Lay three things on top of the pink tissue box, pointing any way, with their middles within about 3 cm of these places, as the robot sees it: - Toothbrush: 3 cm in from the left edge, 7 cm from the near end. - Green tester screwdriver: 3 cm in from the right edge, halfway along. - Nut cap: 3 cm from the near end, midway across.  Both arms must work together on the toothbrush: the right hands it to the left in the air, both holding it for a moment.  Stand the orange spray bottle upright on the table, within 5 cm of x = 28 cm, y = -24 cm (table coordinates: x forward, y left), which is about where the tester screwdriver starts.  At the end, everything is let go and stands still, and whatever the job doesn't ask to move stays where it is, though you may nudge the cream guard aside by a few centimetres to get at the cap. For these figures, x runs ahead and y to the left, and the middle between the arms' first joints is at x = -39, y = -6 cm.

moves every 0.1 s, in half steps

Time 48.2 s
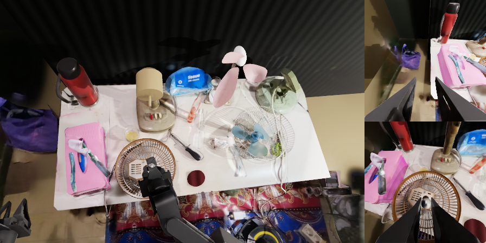C568 R485708286466564569592509537019e564694216 L391697258485547587598499517040e388678140

R448498483500486500500
R451494489500486500500
R441492490503482500500
R425492483504478501500
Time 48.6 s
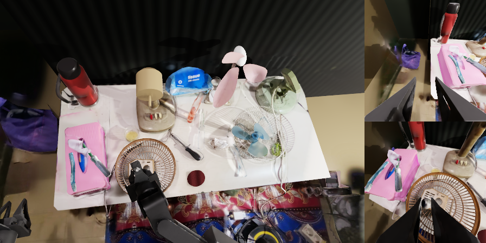C568 R473707283457563565587509548019e560693217 L391697258485547587598499517040e388678140

R445494486501486501500
R451496489500486500500
R442496489501482499500
R428494486503478500500
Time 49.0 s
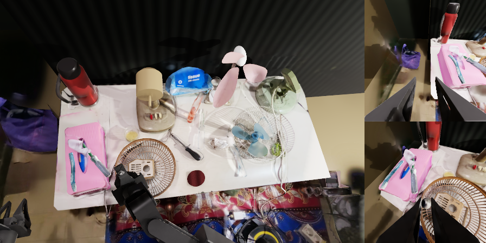C568 R462707280449563559580510559019e554692219 L391697258485547587598499517040e388678140

R449494488501486501500
R455502494501486499500
R445508492503478500500
R446508493501480499500
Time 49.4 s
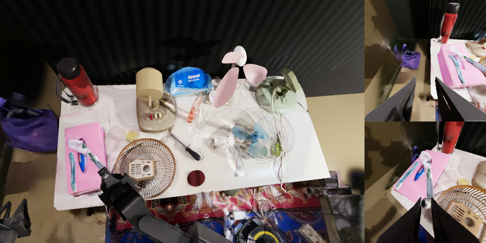C568 R450707277440561552571511569019e549689222 L391697258485547587598499517040e388678140

R442512492503476500500
R441520496503472500500e478466532
R467522504501484496500e485468531
R477520508503486494500
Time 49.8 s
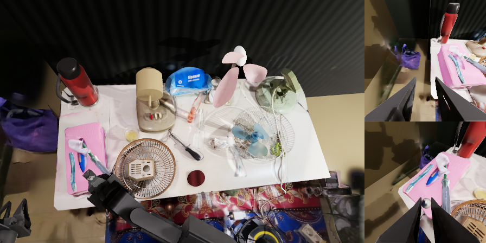C568 R440709275431559542559511580019e544684226 L391697258485547587598499517040e388678140

R472520502501484499500
R473524504501486499500
R477520502501490499500
R487520504500494497500
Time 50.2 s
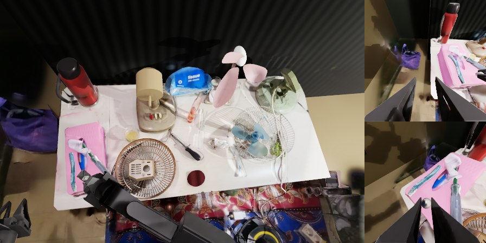C568 R435712275427559536551511585019e541682228 L391697258485547587598499517040e388678140

R489516503
R490510504501496499500e491480517
R490510501e494480517
R497512506504498496500
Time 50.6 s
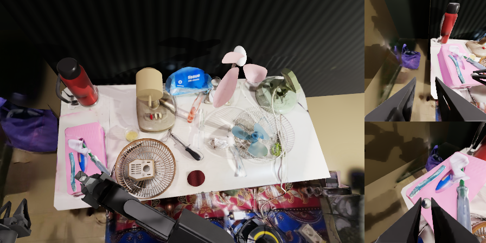C568 R432714275426558534549511586019e540679230 L391697258485547587598499517040e388678140

R500518506
R497516500
R497508497
R497504497
